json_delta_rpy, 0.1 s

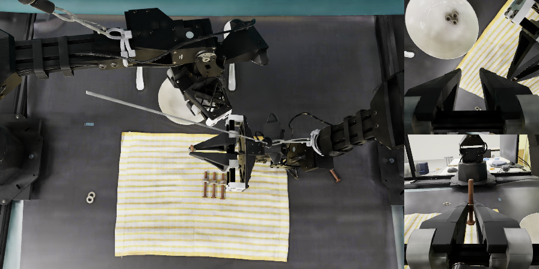R 2 24 99, 0 99 12, 100 1 -4, 4. L 88 34 150, -3 9 -100, -83 -56 -3, 22. Camera -162 6 797, 27 1 -96, 2 -100 -1

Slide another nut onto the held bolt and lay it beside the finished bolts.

{"right": {"grip": 0.00}, "left": {"position": {"x": 7.3, "y": 0.3, "z": -6.4}, "rotation": {"roll": -0.4, "pitch": -0.2, "yaw": 3.8}}}
